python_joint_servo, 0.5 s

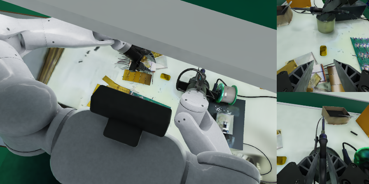R joints 77 51 -124 -138 64 39 -76, 338 -166 92, 70 -14 -70, -5 -99 15, 17. L joints 28 -34 2 -103 -41 16 -38, 343 33 65, 0 -70 -71, -100 0 0, 44. Camera 25 -25 834, 25 9 -96, 34 -94 0
right.servo_j([1.347, 0.892, -2.165, -2.411, 1.118, 0.689, -1.334])
right.gripper.move(0.017)
left.servo_j([0.489, -0.601, 0.033, -1.793, -0.709, 0.273, -0.662])
left.gripper.move(0.044)

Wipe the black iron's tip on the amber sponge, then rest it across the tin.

right.servo_j([1.309, 0.896, -2.148, -2.370, 1.049, 0.654, -1.262])
right.gripper.move(0.000)
